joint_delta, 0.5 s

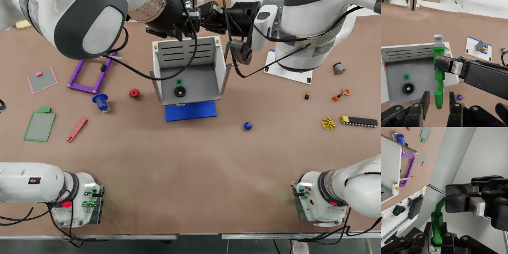R joints 32 -14 19 -121 105 162 136, 406 20 542, 35 90 -26, -37 38 85, 16. L joints -2 -24 -46 -110 -12 125 -44, 349 35 540, 37 -37 -85, -11 -93 35, 30. Camera -51 23 935, 35 0 -94, 0 -100 -1

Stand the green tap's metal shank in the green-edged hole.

R500500500500500500500485 L500497501502501496499499
